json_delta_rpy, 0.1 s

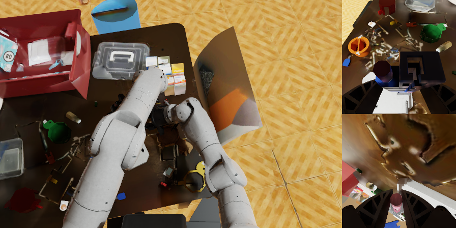R 491 115 54, 0 79 -61, -78 -38 -49, 15. L 436 186 198, -27 55 -79, 89 45 0, 58. Camera 69 -40 1194, 38 2 -92, 1 -100 -1

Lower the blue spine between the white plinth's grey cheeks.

{"right": {"grip": 0.00}, "left": {"position": {"x": 0.3, "y": -0.6, "z": -1.3}, "grip": 0.19}}
